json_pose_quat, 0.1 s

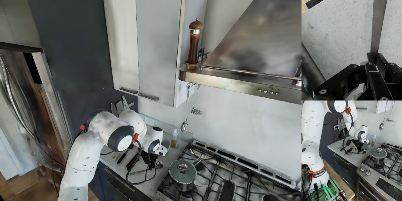R 502 16 56, -16 5 -99, 40 92 -2, 13. Camera -64 -490 988, 67 60 -44, 66 -75 0
{"arm": {"position": [0.502, 0.016, 0.056], "rotation": [0.081, -0.205, -0.975, -0.007], "gripper": 0.013}}

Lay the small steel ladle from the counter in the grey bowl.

{"arm": {"position": [0.530, 0.038, 0.100], "rotation": [0.127, -0.268, -0.954, -0.046], "gripper": 0.000}}
